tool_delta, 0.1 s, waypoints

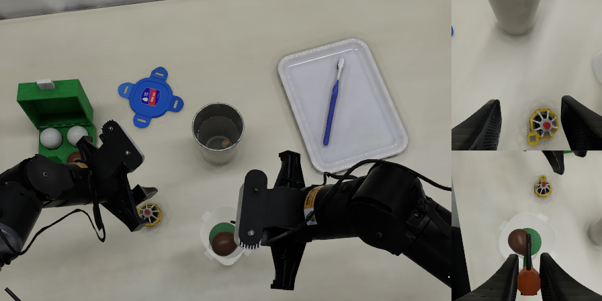R 35 650 111, -53 85 5, 10 0 99, 16. L -138 773 202, 45 85 27, 57 -4 -82, 48. Camera 914, 0 95 31, 100 0 0

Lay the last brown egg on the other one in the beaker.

R500500500500500500495 L474448499510494488499
